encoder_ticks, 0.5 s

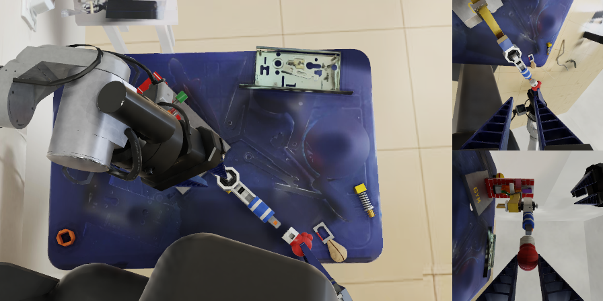R joints 41 -24 9 -105 -141 58 40, 185 -123 200, 66 75 0, -3 3 100, 29. L joints -71 75 -47 -138 101 68 -26, 242 49 336, 3 -45 -89, 56 -73 39, 32. Camera 138 -1 1166, 18 5 -98, 28 -96 0
2518,1776,2146,852,447,2707,2501,29,1235,2896,1517,483,3196,2823,1755,32

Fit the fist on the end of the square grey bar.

2531,1791,2160,837,449,2685,2509,0,1235,2896,1517,483,3196,2823,1755,32
